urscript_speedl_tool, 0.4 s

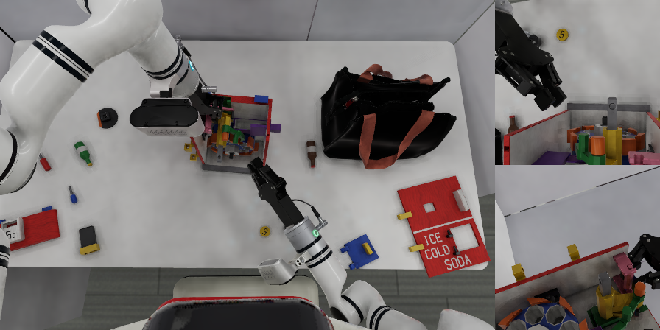R 15 702 182, -56 -12 82, 29 -95 6, 17. L -75 643 264, 21 98 -2, -97 21 9, 17. Camera 866, 0 97 25, 100 0 0

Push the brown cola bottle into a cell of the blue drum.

speedl(in_tool([0.000, 0.000, 0.000, 0.00, 0.00, 0.00]), a=5) # right
rq_move(185) # right
speedl(in_tool([-0.001, 0.005, -0.053, -0.01, 0.00, 0.00]), a=5) # left
rq_move(177) # left
